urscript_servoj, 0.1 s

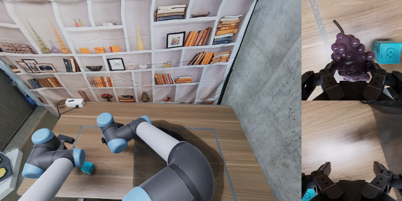R joints -147 -77 110 -122 -90 48, 363 147 121, -1 -1 -100, -27 -96 1, 85. L joints -174 -106 141 -125 -90 23, 291 415 105, 0 0 -100, -29 -96 0, 66. Camera -43 -66 966, 69 -1 -72, -1 -100 0
servoj([-2.5697, -1.3460, 1.9226, -2.1350, -1.5674, 0.8445]) # right
rq_move(1) # right
servoj([-3.0389, -1.8436, 2.4569, -2.1876, -1.5708, 0.4020]) # left
rq_move(58) # left

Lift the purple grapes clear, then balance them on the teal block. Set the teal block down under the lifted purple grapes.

servoj([-2.5760, -1.3523, 1.9250, -2.1391, -1.5689, 0.8385]) # right
rq_move(0) # right
servoj([-3.0453, -1.8479, 2.4594, -2.1835, -1.5708, 0.3958]) # left
rq_move(176) # left
